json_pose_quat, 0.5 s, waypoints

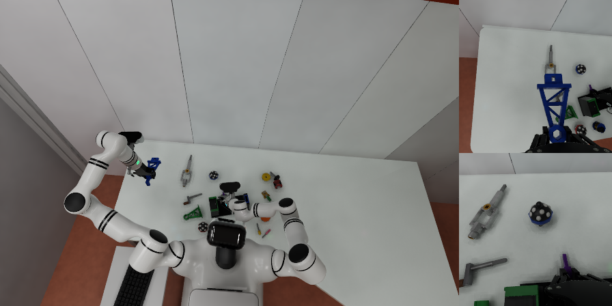R 394 41 20, 50 25 -83, 24 -96 -15, 11. L 329 362 346, 10 -15 -98, 0 -99 15, 28. Camera -161 6 1423, 51 2 -86, 8 -100 3
{"right": {"position": [0.394, 0.041, 0.020], "rotation": [0.106, -0.952, -0.096, -0.272], "gripper": 0.011}, "left": {"position": [0.329, 0.362, 0.346], "rotation": [0.074, 0.996, 0.006, 0.050], "gripper": 0.028}}

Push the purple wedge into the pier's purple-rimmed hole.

{"right": {"position": [0.402, 0.027, 0.021], "rotation": [0.074, -0.953, -0.106, -0.273], "gripper": 0.000}, "left": {"gripper": 0.000}}
